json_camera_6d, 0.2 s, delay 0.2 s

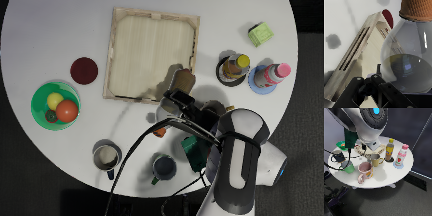R 22 -18 900, -69 -45 56, -25 -58 -77, 67. Camera 1078, 1 -5 -100
{"arm": {"position": [0.022, -0.018, 0.900], "rotation": [-0.679, 0.675, -0.291, -0.249, -0.584, -0.772], "gripper": 0.067}}

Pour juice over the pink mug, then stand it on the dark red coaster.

{"arm": {"position": [-0.037, -0.046, 0.897], "rotation": [-0.650, 0.568, -0.506, -0.155, -0.750, -0.643], "gripper": 0.027}}
